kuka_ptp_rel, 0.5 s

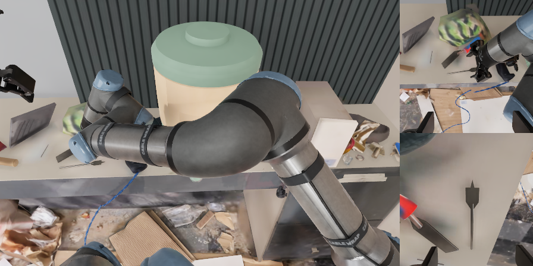R joints -36 -139 -67 -41 105 135, 559 353 82, 1 45 -90, -98 -18 -10, 87. L joints -44 -53 -110 -87 70 41, 371 367 428, 47 -1 -88, 1 -100 2, 88. Camera -109 0 774, 74 -4 -68, -3 -100 3

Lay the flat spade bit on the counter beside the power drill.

END
